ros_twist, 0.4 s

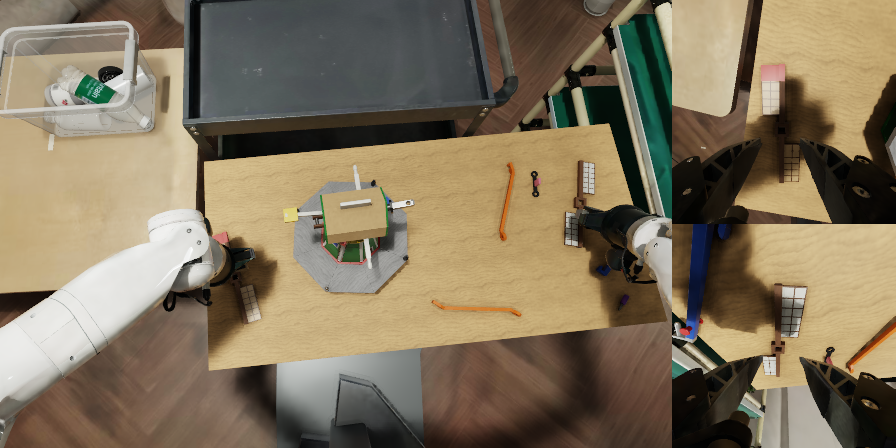R 511 -535 70, 50 -9 -86, 19 98 1, 45. L 410 240 71, 0 0 -100, 26 -97 0, 44. Camera 308 22 861, 24 -1 -97, -4 -100 0

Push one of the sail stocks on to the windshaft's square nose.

right_twist: {linear: {x: 0.010, y: -0.021, z: -0.011}, angular: {x: 0.00, y: 0.00, z: 0.00}}
right_gripper: {position: 0.046}
left_twist: {linear: {x: 0.001, y: 0.000, z: 0.001}, angular: {x: 0.00, y: 0.00, z: 0.00}}
left_gripper: {position: 0.045}
